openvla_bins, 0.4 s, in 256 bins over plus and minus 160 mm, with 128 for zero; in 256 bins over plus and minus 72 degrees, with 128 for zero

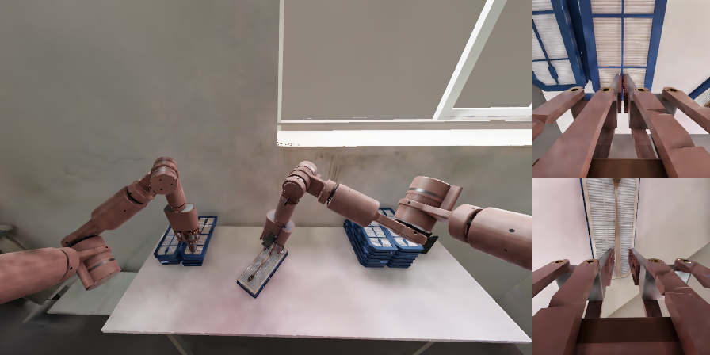R 10 262 657, -17 72 67, -79 -51 35, 20. L -265 252 655, 1 85 53, 100 1 -3, 2. Base. Camera 645, -2 -85 -53

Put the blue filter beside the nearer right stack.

139 84 91 123 143 136 69 189 129 109 128 166 152 0 128 128 128
